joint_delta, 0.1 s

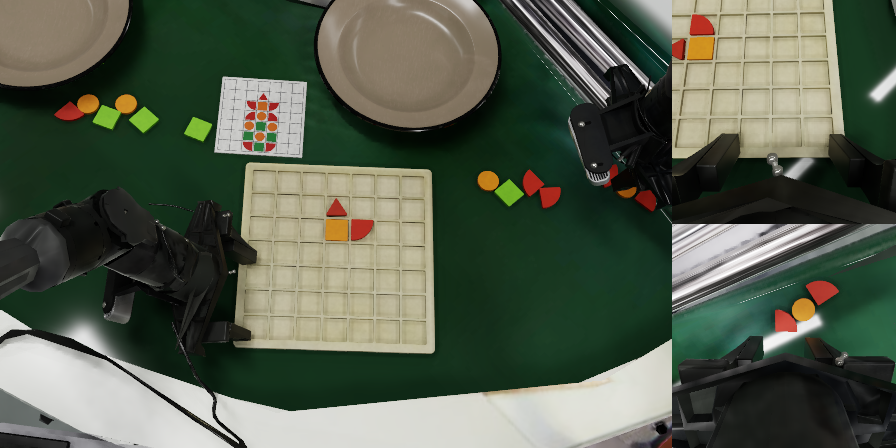R joints -4 124 -95 1 64 -114, 438 -313 56, 8 -1 -100, -93 -35 -7, 38. L joints -23 98 -38 -57 33 -71, 229 89 21, 7 -51 -86, -100 -10 -3, 76. Camera -7 -1 865, 37 0 -93, 12 -99 5

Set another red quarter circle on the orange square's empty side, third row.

R502544490499498503501 L499519510509501490501
